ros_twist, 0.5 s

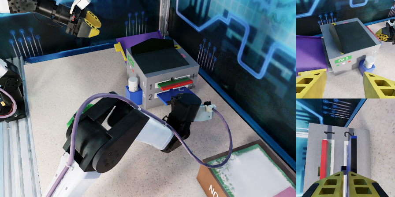R 543 3 88, 56 80 -22, 2 -28 -96, 2. L 331 267 261, 84 -34 -42, -37 -93 0, 45. Camera 160 -514 658, 32 67 -67, 91 -41 3

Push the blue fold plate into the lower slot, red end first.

right_twist: {linear: {x: -0.005, y: 0.027, z: -0.006}, angular: {x: 0.00, y: 0.00, z: 0.00}}
right_gripper: {position: 0.002}
left_twist: {linear: {x: 0.000, y: 0.000, z: 0.000}, angular: {x: 0.00, y: 0.00, z: 0.00}}
left_gripper: {position: 0.047}
